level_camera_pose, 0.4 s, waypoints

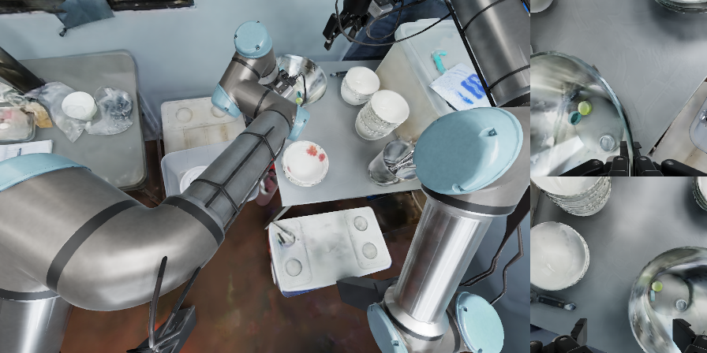R 291 498 636, 0 100 0, -86 0 -51, 88. L 111 627 523, 31 91 29, -67 42 -61, 6. Camera 733, 11 93 34, 99 -12 0
R573624409500600500414500449088 L528657381531591529433542439006

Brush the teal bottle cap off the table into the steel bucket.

R572625409500600500414500449088 L528658381531591529434542438000
